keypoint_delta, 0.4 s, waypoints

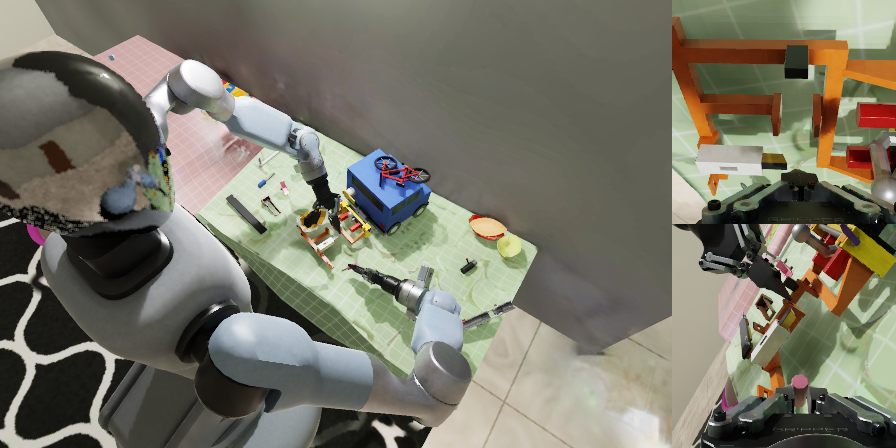R 51 1074 547, -76 31 57, 52 82 24, 11. L 11 1053 657, 37 74 -57, 81 5 59, 0. Camera 1122, 0 84 55, 100 0 0

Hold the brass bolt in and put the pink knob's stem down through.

R501500500505510502493491497 L499512499501499500501499500
